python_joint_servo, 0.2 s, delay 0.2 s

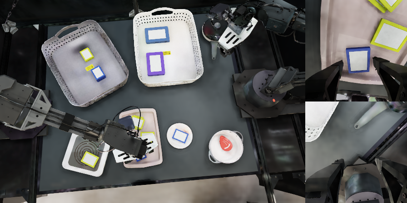R joints -44 -29 44 -1 74 8, 140 -331 142, -1 0 -100, 63 -78 0, 52. L joints -24 33 -5 2 65 -131, -194 32 16, 0 1 -100, 31 -95 -1, 52. Camera -232 -28 833, 28 -1 -96, -8 -100 -1
right.servo_j([-0.765, -0.509, 0.775, -0.022, 1.300, 0.131])
right.gripper.move(0.052)
left.servo_j([-0.411, 0.576, -0.080, 0.029, 1.128, -2.283])
left.gripper.move(0.052)

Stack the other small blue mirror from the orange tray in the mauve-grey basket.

right.gripper.move(0.053)
left.servo_j([-0.410, 0.576, -0.079, 0.027, 1.128, -2.282])
left.gripper.move(0.034)
